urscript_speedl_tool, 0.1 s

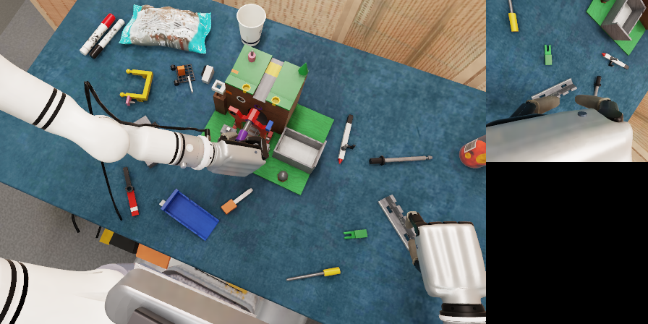R 299 581 47, -5 93 37, -13 -38 92, 20, tips -4 75 124, -2 120 131, -9 86 77, -27 86 72, -46 90 69. L -4 669 263, 10 59 80, 80 43 -42, 17, tips -2 75 133, 0 118 140, 10 86 85, 28 87 81, 46 93 78. Camera 767, 0 95 30, 100 0 0

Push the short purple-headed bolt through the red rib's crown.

speedl(in_tool([0.000, 0.000, 0.000, 0.00, 0.00, 0.00]), a=5) # right
rq_move(184) # right
set_thumb([0.000, 0.000, 0.000]) # right
set_index([0.000, 0.000, 0.000]) # right
set_middle([0.000, 0.000, 0.000]) # right
set_ring([0.000, 0.000, 0.000]) # right
set_little([0.000, 0.000, 0.000]) # right
speedl(in_tool([0.029, -0.002, 0.035, 0.00, 0.00, 0.00]), a=5) # left
rq_move(255) # left
set_thumb([0.000, 0.000, 0.000]) # left
set_index([0.000, 0.000, 0.000]) # left
set_middle([0.000, 0.000, 0.000]) # left
set_ring([0.000, 0.000, 0.000]) # left
set_little([0.000, 0.000, 0.000]) # left
